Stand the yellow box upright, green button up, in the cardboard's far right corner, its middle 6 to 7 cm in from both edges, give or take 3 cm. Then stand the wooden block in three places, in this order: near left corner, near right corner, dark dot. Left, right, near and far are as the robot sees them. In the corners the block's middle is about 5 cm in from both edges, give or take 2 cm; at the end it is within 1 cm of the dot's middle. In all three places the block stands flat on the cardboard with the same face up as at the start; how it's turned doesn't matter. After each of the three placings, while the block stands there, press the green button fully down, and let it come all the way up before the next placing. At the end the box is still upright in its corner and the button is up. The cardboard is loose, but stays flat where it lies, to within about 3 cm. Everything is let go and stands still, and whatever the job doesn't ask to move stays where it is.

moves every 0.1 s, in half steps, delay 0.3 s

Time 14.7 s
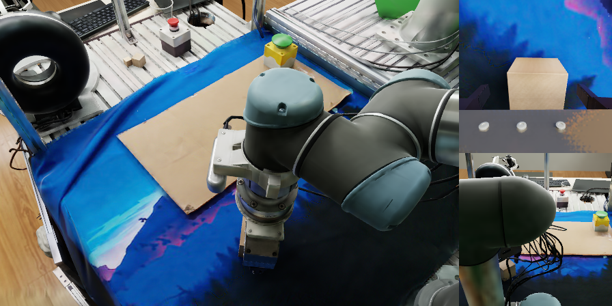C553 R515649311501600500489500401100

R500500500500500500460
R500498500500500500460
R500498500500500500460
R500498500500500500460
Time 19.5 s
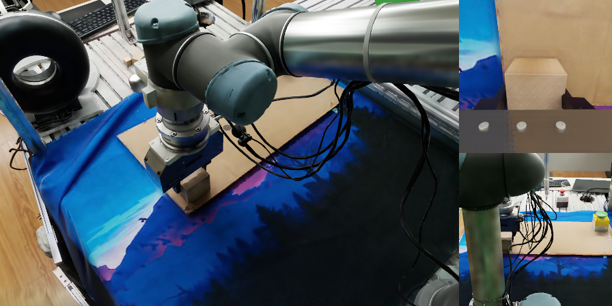C553 R481647342500600500425500434060

R503408511
R508374521
R529362560500500500460
R549362594500500500460
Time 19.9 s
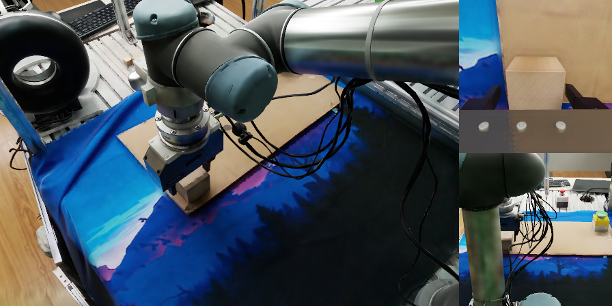C553 R481644342500600499425500434081

R572392634500500500460
R589422664501500501460
R598452683501500501461
R604474694501500501475
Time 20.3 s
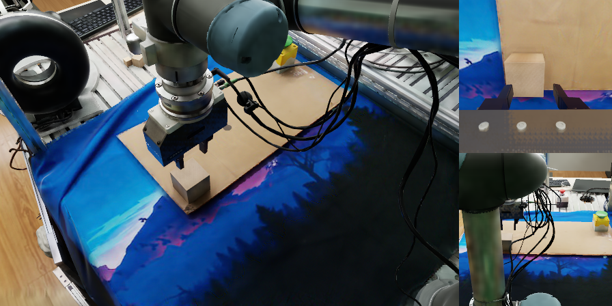C553 R485628350500600499425500433039

R607488700500500500494
R610496702
R610498705
R611500706
